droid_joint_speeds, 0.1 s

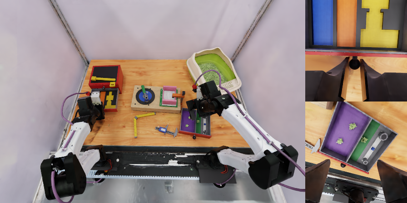R joints 20 67 56 -55 1 1, 224 -224 137, 38 12 -92, 32 -95 1, 87. L joints 11 57 26 -15 5 5, 259 342 68, 69 5 -72, 7 -100 0, 20. Camera -115 11 854, 50 2 -86, 2 -100 -2

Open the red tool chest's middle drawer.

[0.00, 0.00, 0.00, 0.00, 0.00, 0.00, 0.00, 0.00, -0.02, -0.01, -0.02, 0.00, -0.01, 1.00]
